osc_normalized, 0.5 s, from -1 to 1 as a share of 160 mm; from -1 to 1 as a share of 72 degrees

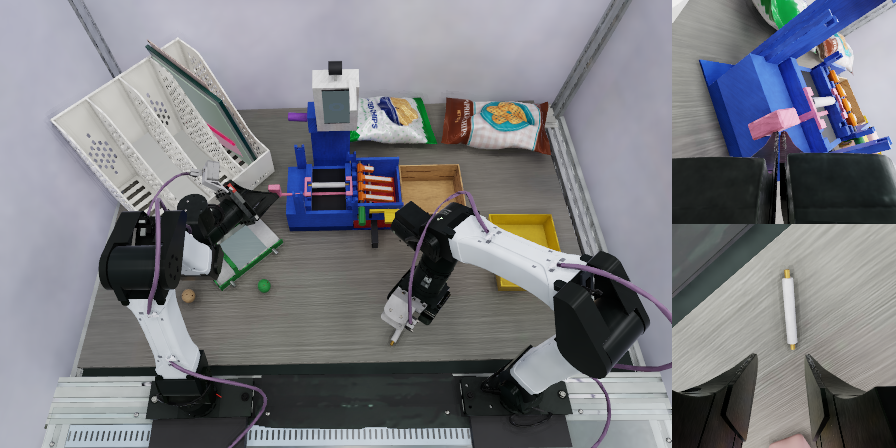R 155 -118 93, -38 28 -88, 60 80 -1, 37. L 418 181 105, 79 -61 -8, -34 -55 76, 0. Camera -140 21 964, 49 2 -87, -1 -100 -2

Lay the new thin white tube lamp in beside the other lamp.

[-0.052, 0.034, -0.101, -0.001, 0.003, 0.011, 0.14, 0.000, 0.000, 0.000, 0.000, 0.000, 0.000, 1.00]
